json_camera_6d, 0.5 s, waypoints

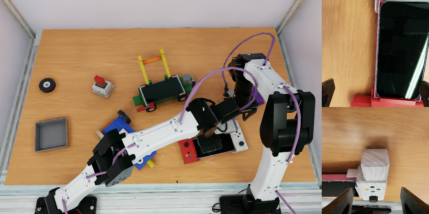R 284 46 858, 8 74 67, 98 -18 9, 51. L 162 94 815, 23 28 93, 24 91 -33, 92. Camera 863, 1 -40 -92
{"right": {"position": [0.284, 0.046, 0.858], "rotation": [-0.189, -0.647, 0.738, 0.979, -0.183, 0.090], "gripper": 0.051}, "left": {"position": [0.162, 0.094, 0.815], "rotation": [0.943, -0.299, -0.142, 0.239, 0.912, -0.334], "gripper": 0.092}}

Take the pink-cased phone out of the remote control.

{"right": {"position": [0.284, 0.046, 0.858], "rotation": [-0.188, -0.649, 0.737, 0.979, -0.183, 0.088], "gripper": 0.050}, "left": {"position": [0.186, 0.118, 0.811], "rotation": [0.945, -0.295, -0.140, 0.223, 0.897, -0.382], "gripper": 0.092}}
